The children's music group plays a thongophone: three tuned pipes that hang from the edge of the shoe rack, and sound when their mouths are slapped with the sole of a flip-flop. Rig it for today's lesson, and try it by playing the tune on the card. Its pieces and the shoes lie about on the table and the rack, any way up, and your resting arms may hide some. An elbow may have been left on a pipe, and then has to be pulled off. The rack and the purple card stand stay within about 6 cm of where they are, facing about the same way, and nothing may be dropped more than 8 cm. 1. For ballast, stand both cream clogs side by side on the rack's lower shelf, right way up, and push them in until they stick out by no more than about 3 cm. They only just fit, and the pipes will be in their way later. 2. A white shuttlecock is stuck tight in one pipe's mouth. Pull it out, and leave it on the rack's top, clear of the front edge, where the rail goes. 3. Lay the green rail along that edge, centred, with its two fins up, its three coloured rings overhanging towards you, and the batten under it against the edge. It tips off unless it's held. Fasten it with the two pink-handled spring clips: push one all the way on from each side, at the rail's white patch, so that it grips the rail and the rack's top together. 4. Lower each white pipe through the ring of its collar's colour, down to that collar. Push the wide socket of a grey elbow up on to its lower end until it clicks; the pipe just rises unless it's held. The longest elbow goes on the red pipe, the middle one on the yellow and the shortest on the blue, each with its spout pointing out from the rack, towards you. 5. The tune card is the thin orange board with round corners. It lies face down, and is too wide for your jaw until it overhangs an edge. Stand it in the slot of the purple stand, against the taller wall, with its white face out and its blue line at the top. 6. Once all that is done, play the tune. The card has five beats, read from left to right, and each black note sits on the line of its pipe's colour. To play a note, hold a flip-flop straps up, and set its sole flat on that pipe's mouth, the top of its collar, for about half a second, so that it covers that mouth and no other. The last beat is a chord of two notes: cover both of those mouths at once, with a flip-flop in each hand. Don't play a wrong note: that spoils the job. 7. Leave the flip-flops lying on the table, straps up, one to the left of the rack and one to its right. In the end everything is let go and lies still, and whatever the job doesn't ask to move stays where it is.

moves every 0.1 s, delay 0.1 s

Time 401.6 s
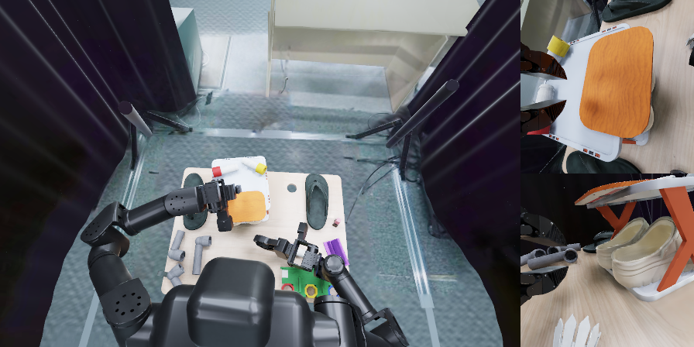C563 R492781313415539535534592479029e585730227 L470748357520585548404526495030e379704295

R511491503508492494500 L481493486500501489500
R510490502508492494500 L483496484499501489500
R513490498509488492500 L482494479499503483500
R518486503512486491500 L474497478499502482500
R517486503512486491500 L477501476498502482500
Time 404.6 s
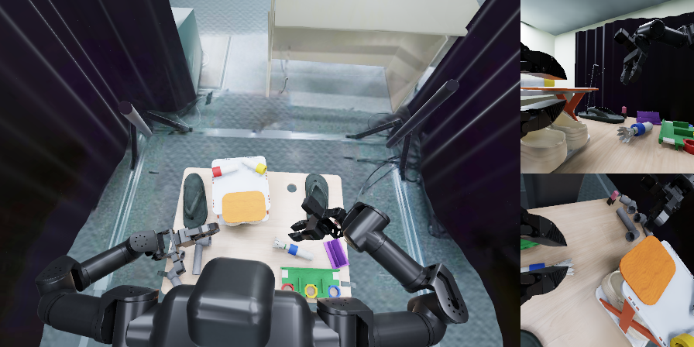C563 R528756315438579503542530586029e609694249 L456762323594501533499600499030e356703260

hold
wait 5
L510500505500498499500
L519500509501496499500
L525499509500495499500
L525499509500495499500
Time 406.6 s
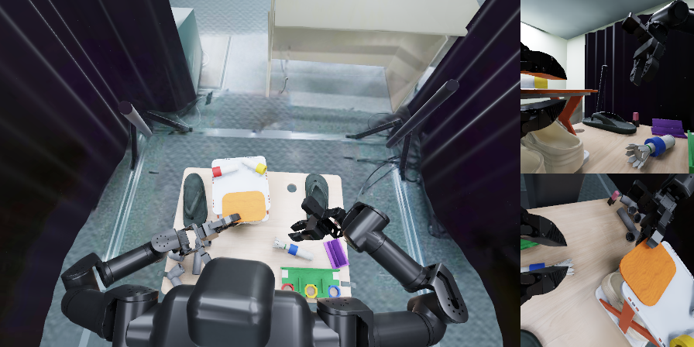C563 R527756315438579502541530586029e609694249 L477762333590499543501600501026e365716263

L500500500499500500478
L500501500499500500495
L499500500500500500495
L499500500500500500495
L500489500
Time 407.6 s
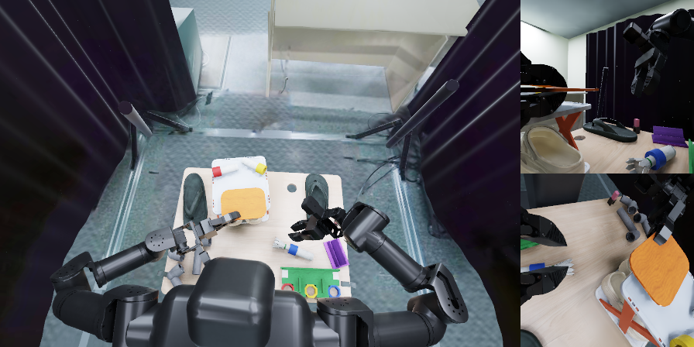C563 R527756315438579502541530586029e609694249 L476752333590500543500600500005e361711262

hold
hold
R499497500503496497500 L502500498505500503495
R499494500506493495500 L504501496509500506495
R497490500509489493500 L506502492513500508495
R498489499511487491500 L508503490515499510495
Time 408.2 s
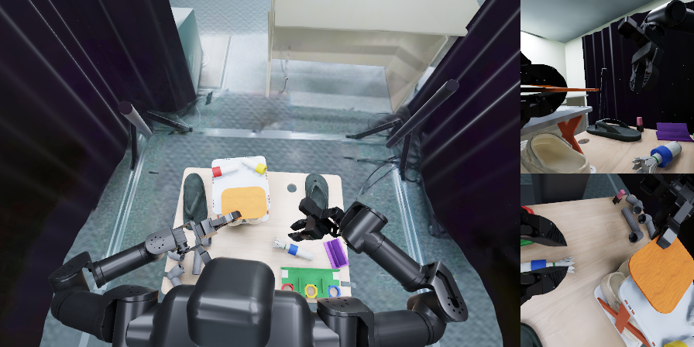C563 R527755315442582503536522590029e609693250 L477751333590501544494599510005e360710262

R497488499511486491500 L509504489515499510495
R498488499511486491500 L509503488515500510495
R498489499511486491500 L508503489516500511495
R498489499511486491500 L509502489516500510495
R497488499511485491500 L509503490515499510495
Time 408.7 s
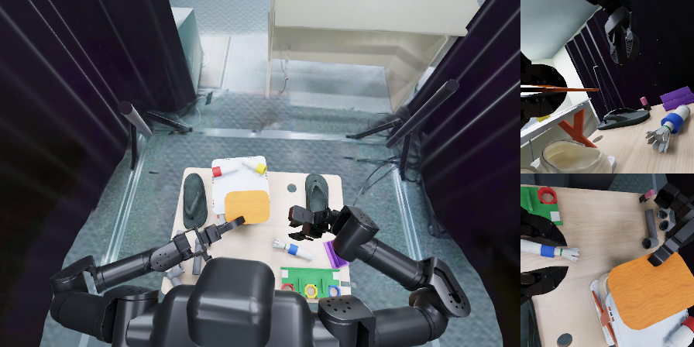C563 R527749316455589508515499599029e609690253 L481753329588506546474588538005e360711260

R497488499511485491500 L509503490515499510495
R497489498510486491500 L510502489516500510495
R497489498510486491500 L510503489515500510495
R497489499511486491500 L509503490515500510495
R498489499511486491500 L509502490516500510495
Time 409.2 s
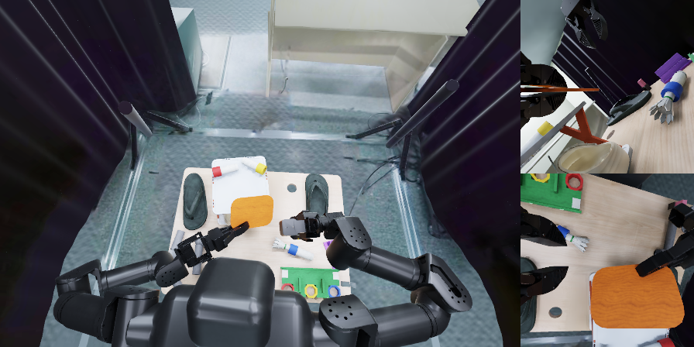C563 R526743316468593517487478597029e609687256 L485754324586510550457567561005e362714258

R498489498510486491500 L509502490516499510495
R498489498510486491500 L509503490515499510495
R497490499510486491500 L509503490515500510495
R498490499510486491500 L509503490515500510495
R498490499510486491500 L509503489515500510495
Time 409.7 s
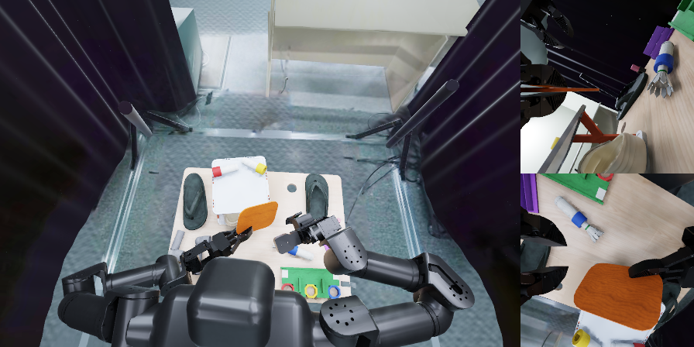C563 R525737316478593529459464584029e610685256 L489755320583512554445536576005e364717258

R498489499511486491500 L510503489516500510495
R499494499506491495500 L509503490516500511495e506509494
R500499498501497499500 L509504490515499511495
L508503491515499510495
L509502490516500510495
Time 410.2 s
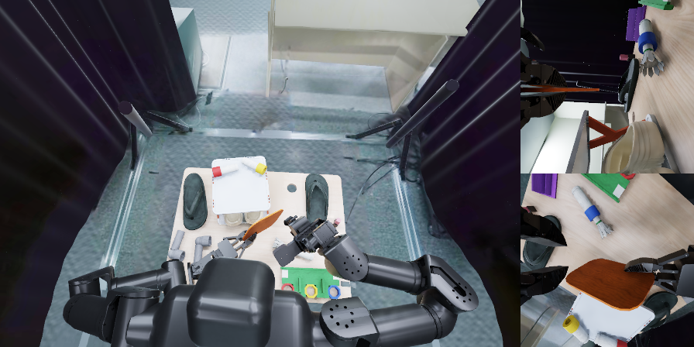C563 R524734316481591536444460572029e610683255 L493757316580512559441501580005e366721256

L506502493509500506495
L506501494507500505495
Re499505500 L505502495510500507495
Re499505501 L506501494510500506495
L504501496505500503495
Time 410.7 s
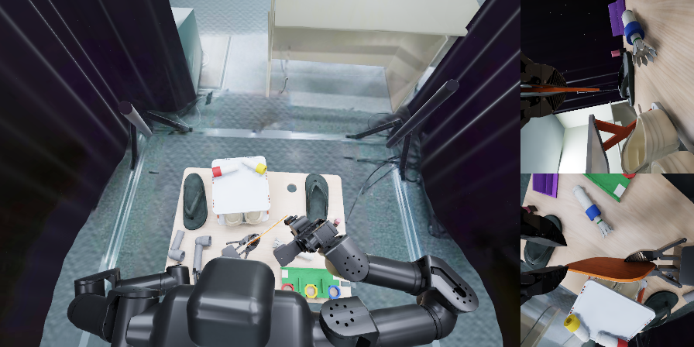C563 R524733316481591536444460572029e610683255 L496758313578510561442477578005e368723256

L504501496505500503495e503500509
L504501496508499505495e503500512
L506500494509500506495
L506500494507501505495
L504500497504500502495
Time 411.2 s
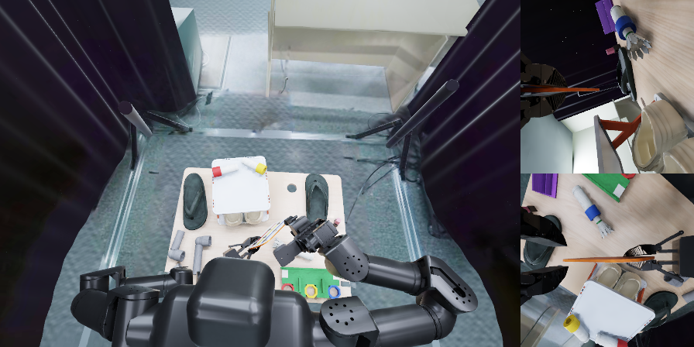C563 R524733316481591536444460572029e610684255 L497759311577509563444463574005e370724259

Le501499506
Le500498506
hold
hold
hold
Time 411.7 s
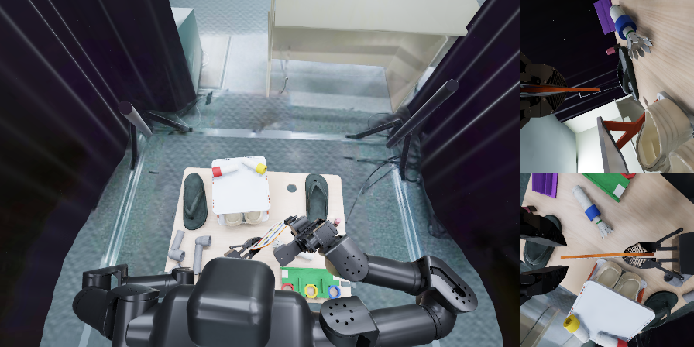C563 R524733316481591536444460572029e610684255 L498758311577508564444460573005e370724260

hold
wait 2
R498509504
R496519508
R495524506
R495521505
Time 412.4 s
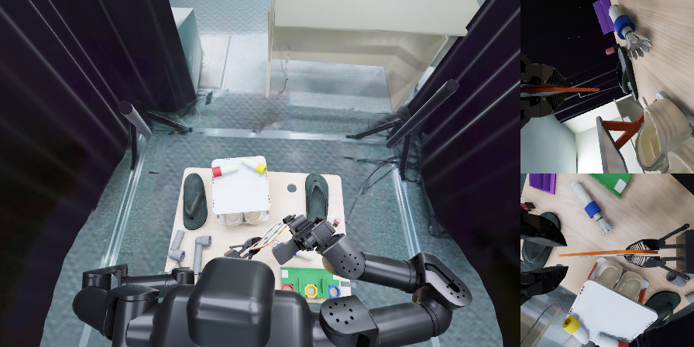C563 R523738318481591537444459572029e609687256 L498758311577508564444460573005e370724260

R496516504
R497513503
R498511503
R498509502
R499506501
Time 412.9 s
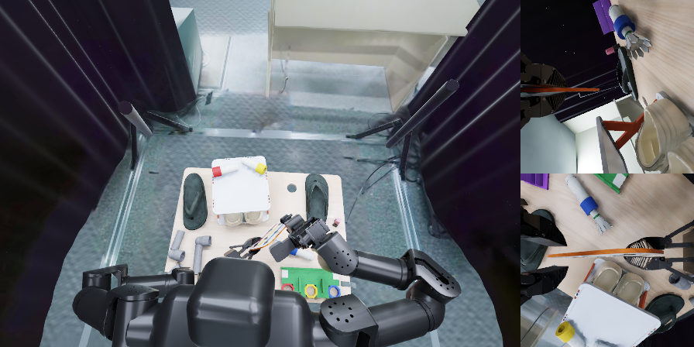C563 R522744321481591536444460572029e608691259 L498759311577508564444460573005e370724260

R499505501
R499506502
R499507502e497509501
R499507501e497509501
R499506501
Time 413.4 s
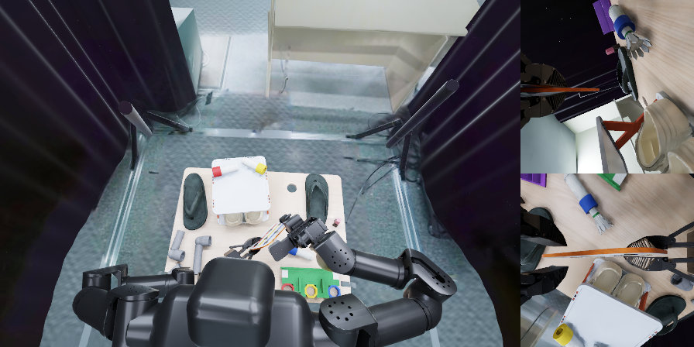C563 R521747322481591536444460572029e607693259 L498759311577508564444460573005e370724260

R499502501
hold
R500501499500501500471
R500501500500501500471
R499501499499500500480
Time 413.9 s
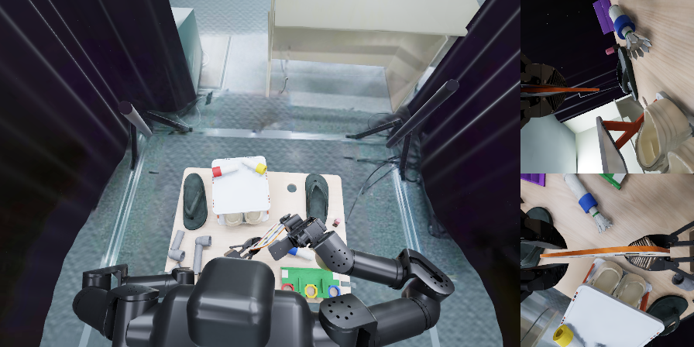C563 R521748322481591536444460573013e606695259 L498759311577508564444460573005e370724260

hold
hold
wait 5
L500500500500500500514
L500500500500500500514
L500500500500500500512
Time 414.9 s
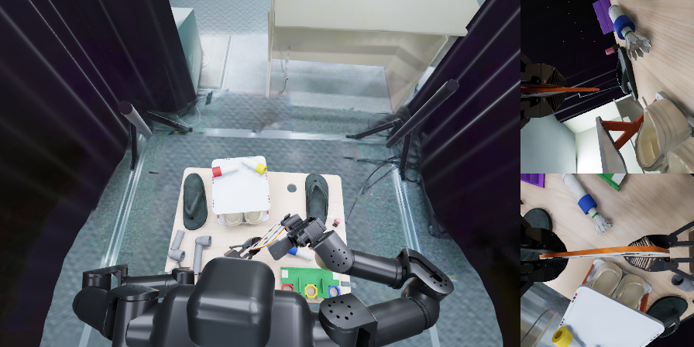C563 R521748322481592535444460573005e606695259 L498759311577509564444460573009e370724260

L500500500500500500506
hold
hold
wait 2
L487503492
L474506485
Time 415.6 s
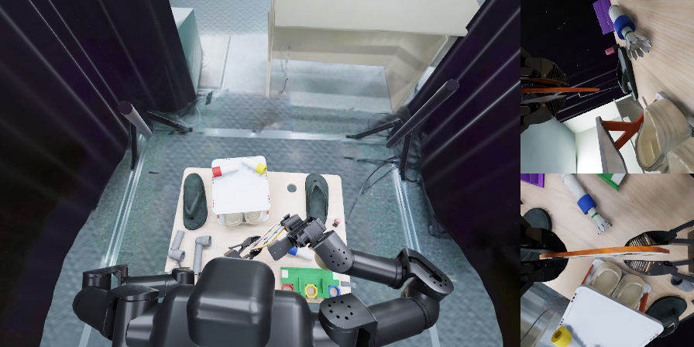C563 R521748322481592535444460573005e606695259 L498758310577508564444460573018e370723260

L480508487
L480505487498499501522e487483501
L473501484498498500522e483477500
L472503483497499501517
L473495485495497501507
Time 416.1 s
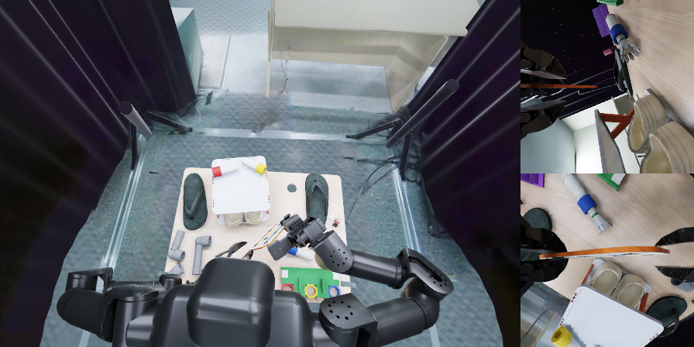C563 R521748322481592535444460573005e606695259 L485760303575509565443461572035e362714258

L470489487493494500500
L468487486492492500500
L479492489495495500500
L479496489492493500500
L471498488488488500500
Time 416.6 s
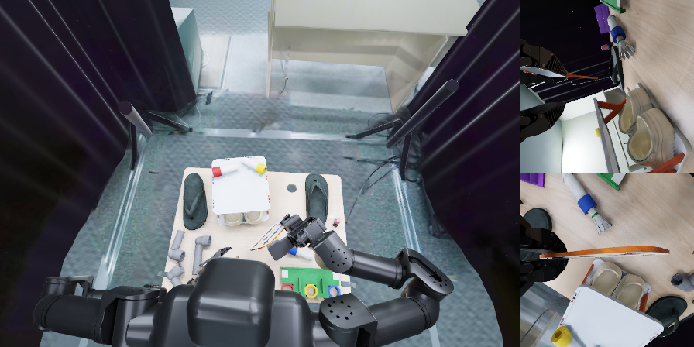C563 R521748322481592535444460573005e606694259 L472756298568516571435468569039e355703253

L480499489491492500500
R512503499502495499496 L484503490491492501500
R524505498504490498496 L478506491488488501500
R536508498505489497496 L477506488487487500500
R537509499505488497496 L478506489488488500500
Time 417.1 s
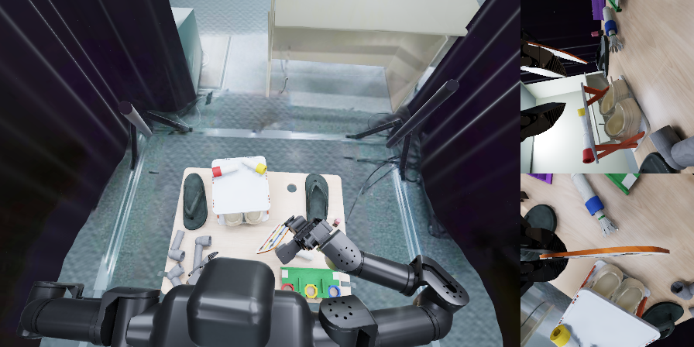C563 R526749322478590538437458565005e610687252 L460757294553531579422480560039e352696249

R532509498503491497496 L484504491490492500500
R532509498504490497496 L484504491491492500500
R534510498505487497496 L481504491490489500500
R533510498503491497496 L484505491490491500500
R533509498503491498496 L484504492491492500500
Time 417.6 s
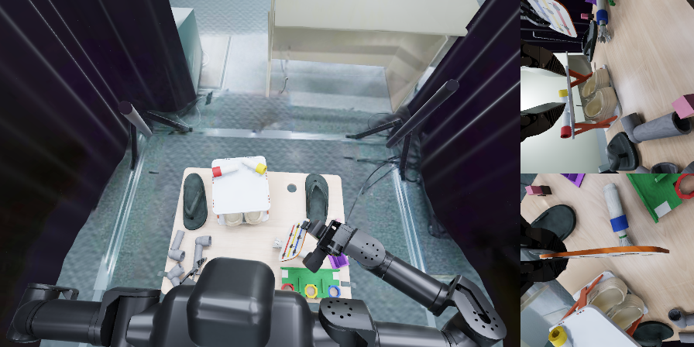C563 R542753321473587541423455545005e613671237 L451759289539545581413490548039e351692247

R534509497505487498496 L480504491490490501500
R534510498503491497496 L483504491491491501500
R532510497503491497496 L484503492491491500500
R533510497505488497496e498485497 L481505491489489500500
R533509498503491497496e498487499 L484504492491491500500
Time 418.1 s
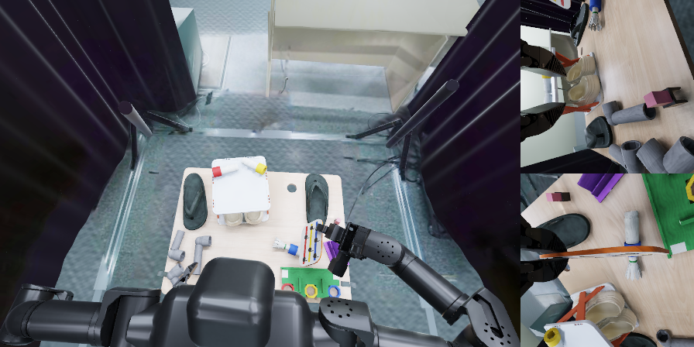C563 R557757321467584543414455523005e613664231 L442762286525558578406496533039e350687246

R531509497503490498496 L484503492491491500500
R534509498505487498496 L480505491490489500500
R532509498503490497496 L484503492491491500500
R531509498503491497496 L492502495495496500500
R530508498505489498496 L498500499
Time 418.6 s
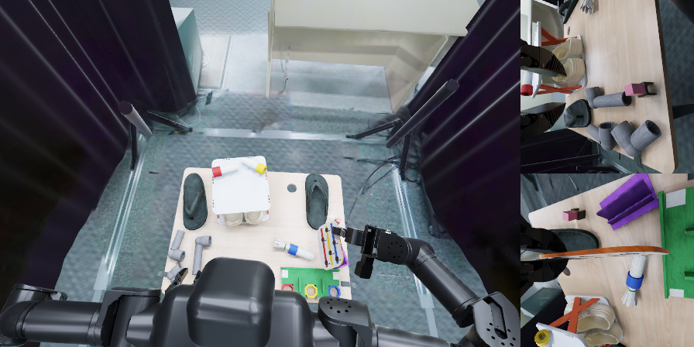C563 R572760320462582542410457501005e612661231 L434764282513569571402500518039e349683246

R530508497504491498496
R518506498501496499496
R514504499501497499496
R513504499502495499496
R515505499502495499496
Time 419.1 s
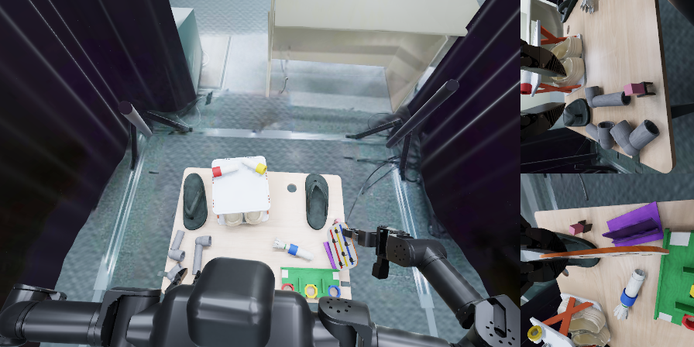C563 R582763319458581541409460486005e612661231 L433764282513570571402500518039e349682246

R513504499501496499496
R510504499501497499496
R507503500
R506503500501498500496
R507503500
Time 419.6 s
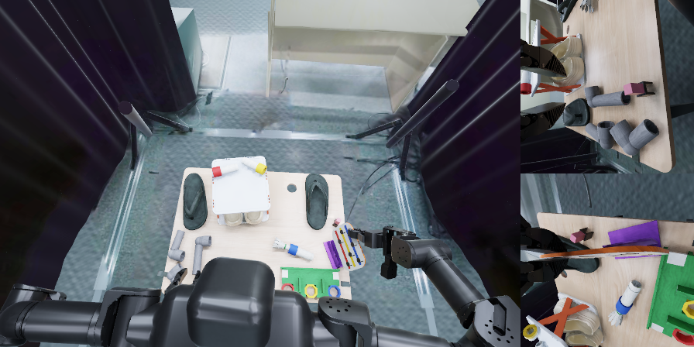C563 R587764319456581540410462479005e612661231 L433764282513570570402500518039e349682246

R507503500501498500496
R506502500
R503502500
R501502500
hold
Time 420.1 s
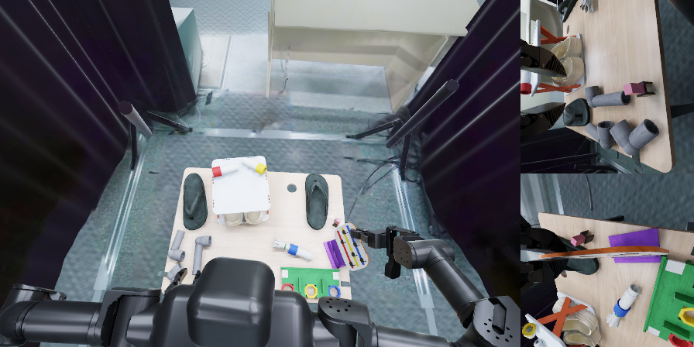C563 R589764319455580540411462476005e613662231 L433764282513570570402500518039e349682246

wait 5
R499505502501500499496
R498510505
R496513502
R498512501
R498511499
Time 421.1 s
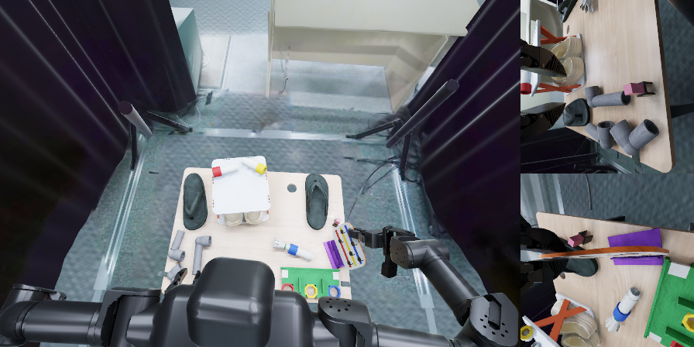C563 R588769320456580541410463476005e613664233 L433764282513570570402500518039e349682246

R498509499
R497508499
R497508499
R497508499
R498507498
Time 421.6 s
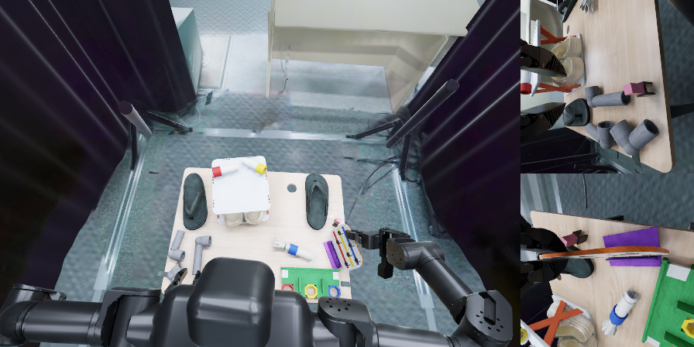C563 R587773320456580541410463476005e613667234 L433764282513570570402500518039e349682246

R499504499
R499504499
R498505500
R499504499
R499504499
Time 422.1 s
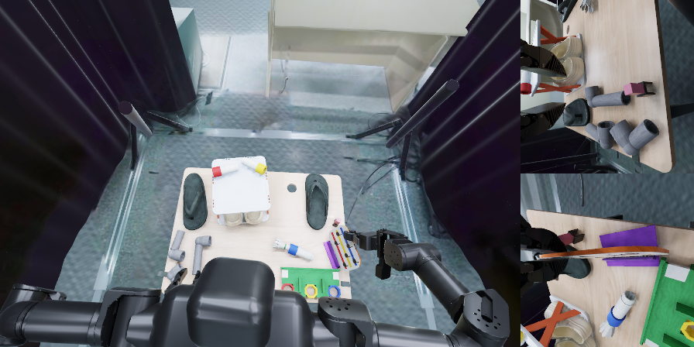C563 R586775319456580541410463476005e613668234 L433764282513570570402500518039e349682246

R499505499
R499504500
hold
hold
hold
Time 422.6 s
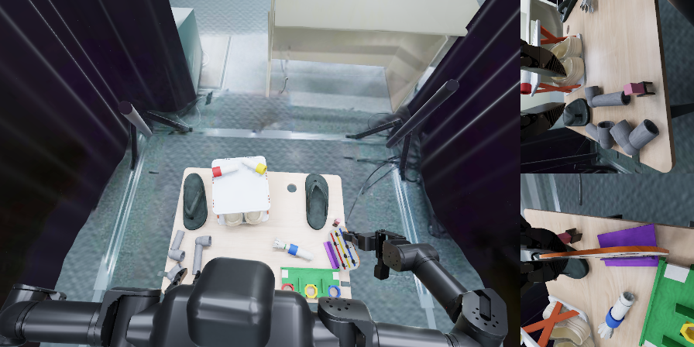C563 R585777319456580541410463476005e613669235 L433764282513570570402500518039e349683246

hold
R500500500500500499518 L500503497499499500500
R500500500500500499518 L499506494498498501500
R499499500500500500515 L499509492497497501500
R499499499500500501506 L499510491497497500500
L499510491497497500500
L499510492497497500500
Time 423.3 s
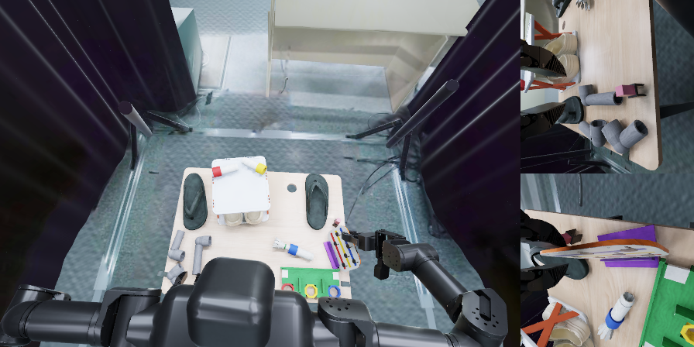C563 R586777319456580541410463476021e613668234 L433767279510572568401501513039e349686246

R505490495 L499511491496496500500
R510481490 L499513489495496501500
R512476487 L499514488495496501500
R511474488 L499514488496496500500
R503473484498501497508 L499513489496496500500
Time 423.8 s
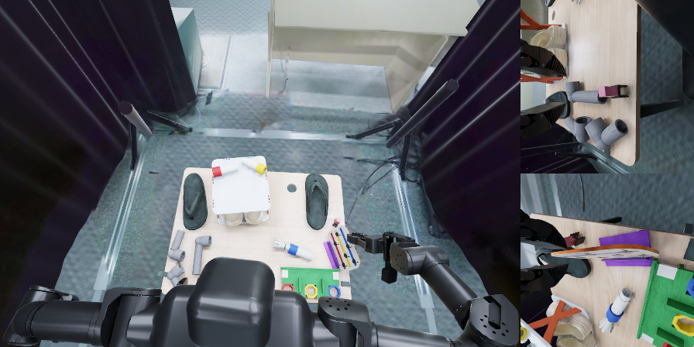C563 R590770315456580540410463476022e612661231 L433772274505577563400501506039e351692245

R495472479495502495508 L499512489495496501500
R490478484496501497506 L500508492497497500500
R486489482495501496500 L500508493498497500500
R480497474492503494500 L499510492497497501500
R478497473492502494500e492479497 L499509493497497500500
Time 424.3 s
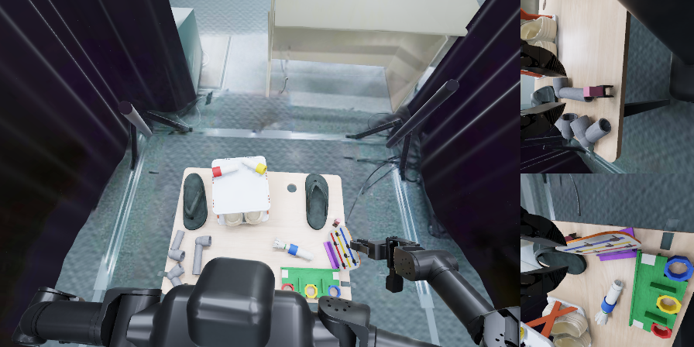C563 R588761305465587535406469483029e609650225 L432777270500581558400501499039e352697245

R479506475493502494500e496486503 L499508493497497500500
R480517475492502493500 L499509492497497500500
R478520474492502495500 L500510492497497500500
R478520474492502495500 L499510492497497501500
R479521473492502495500 L499509492497497501500
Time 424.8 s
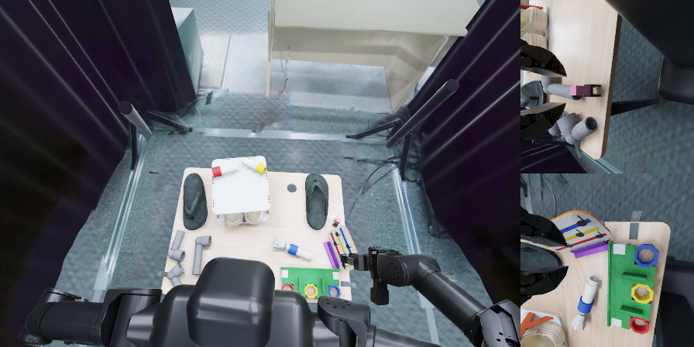C563 R579767293478594525402479492029e608647226 L432781266497584554400501494039e354701244

R478521473492502495500 L499509492497497500500
R478521473492503495500 L499506495
R478521473492503495500 L500503498
R479519475492502495500
R485512484495501498500
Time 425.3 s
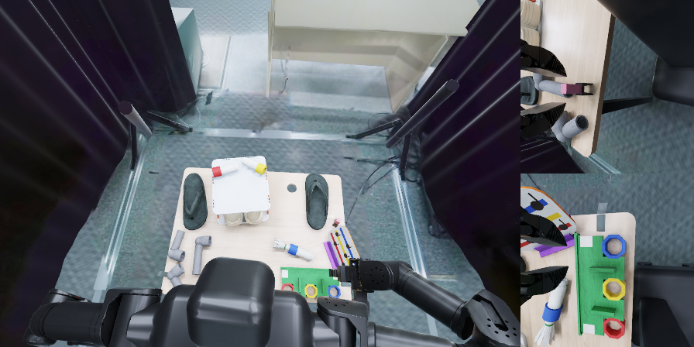C563 R570777280491599512400491500029e611654230 L432783264496586551400501490039e354703244

R488509487496501499500
R491510487496502497500
R488509487496501498500
R490507489497501499500
R492506491498501499500
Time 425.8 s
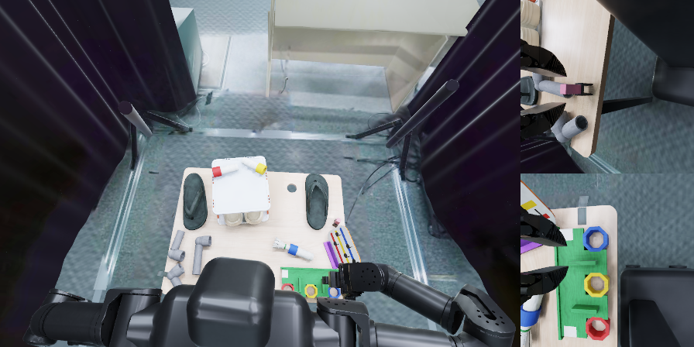C563 R566782274496600506400496503029e613661233 L432784264496586551400501490039e355704244

R493505492498500499500
R494504494498500499500
R495504494
R495504494498501500500
R495504494498501499500
